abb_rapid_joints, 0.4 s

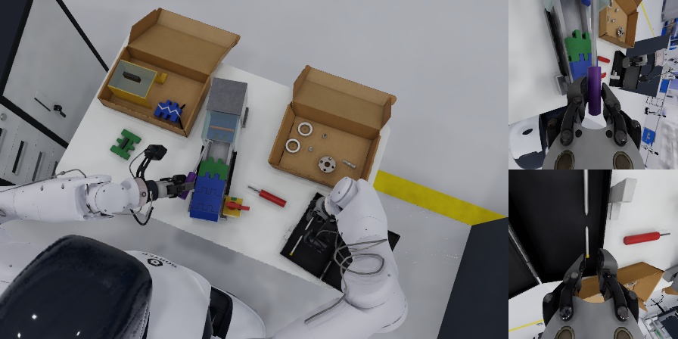R joints 9 -51 -56 -74 -121 -11 -50, 416 -303 64, -16 25 -95, 17 96 22, 20. L joints 62 -26 -30 -134 -30 38 -2, 346 73 180, 53 -59 -62, 2 -71 70, 24. Camera 174 -186 1321, 24 9 -97, 36 -93 1
T_ROB_R: MoveAbsJ [9.1,-50.9,-56.0,-73.5,-121.5,-10.6,-49.7], vmax, fine, tool0;
T_ROB_R: g_MoveTo 20.0;
T_ROB_L: MoveAbsJ [62.2,-26.3,-29.6,-134.1,-30.3,38.5,-1.8], vmax, fine, tool0;
T_ROB_L: g_MoveTo 23.7;

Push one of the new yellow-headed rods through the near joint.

T_ROB_L: MoveAbsJ [64.0,-29.7,-27.2,-131.2,-28.4,38.2,-1.0], vmax, fine, tool0;
T_ROB_L: g_MoveTo 7.0;
